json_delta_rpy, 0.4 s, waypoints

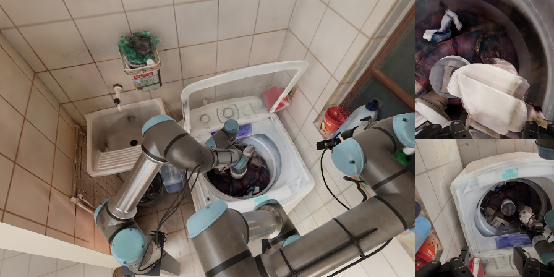R 323 -395 1084, 43 7 -90, -15 99 1, 62. L 589 -71 560, 7 2 -100, -20 98 1, 61. Camera -105 14 1737, 56 2 -83, 4 -100 0

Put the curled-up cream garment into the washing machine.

{"left": {"position": {"x": 22.3, "y": 10.2, "z": -114.6}, "rotation": {"roll": 3.9, "pitch": 2.3, "yaw": -10.3}, "grip": 0.26}}
